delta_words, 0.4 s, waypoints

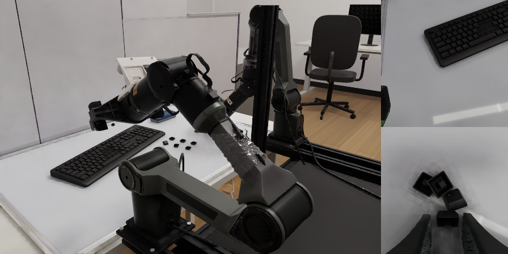R 69 456 1159, -62 77 15, 25 1 97, 24. L -153 227 631, -56 55 62, 76 5 64, 100. Camera 480, 0 36 93, 100 0 0

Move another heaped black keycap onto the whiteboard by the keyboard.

R left 4 up 2 away 2 tipleft 1 close 1 L right 0 tipaway 0
